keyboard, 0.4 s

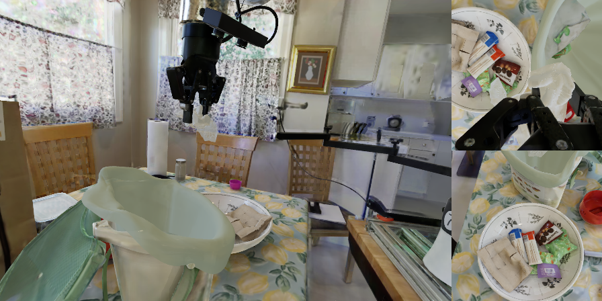R -59 39 485, -2 100 -1, -65 -1 -76, 38. Camera 408, 2 21 98, 100 -8 0

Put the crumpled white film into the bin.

> a22 f5 s52 e5 x38
